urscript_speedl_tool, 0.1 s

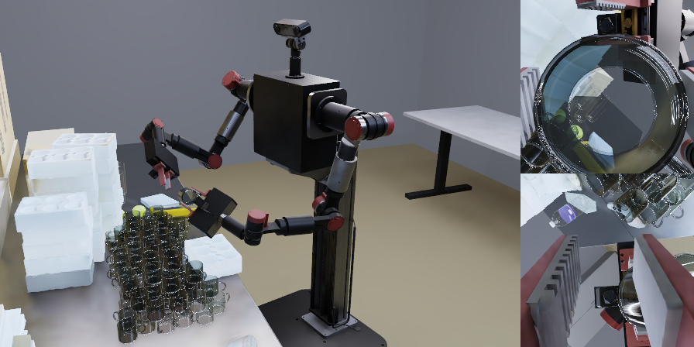R -322 645 1663, 22 49 -84, 45 71 53, 22. L -235 673 1612, -73 -18 66, 59 -65 47, 54. Base. Camera 964, 0 34 94, 100 0 0

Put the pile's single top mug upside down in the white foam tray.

speedl(in_tool([0.036, 0.003, 0.032, -0.23, 0.06, -0.48]), a=5) # right
rq_move(174) # right
speedl(in_tool([-0.028, -0.019, -0.048, 0.06, -0.44, 0.24]), a=5) # left
rq_move(98) # left
set_base([0.000, 0.000, 0.00])
